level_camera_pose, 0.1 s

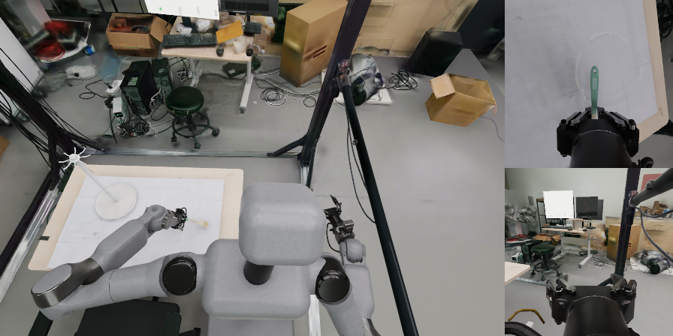R 369 1134 553, -22 26 94, 97 -1 23, 88. L -301 1214 468, 16 92 35, 28 -39 88, 11. Camera 1280, 2 84 54, 100 -2 0
R592783388478526594597499523088 L425804367516592535528461588011

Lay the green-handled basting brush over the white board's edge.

L431805368518594530523467591000
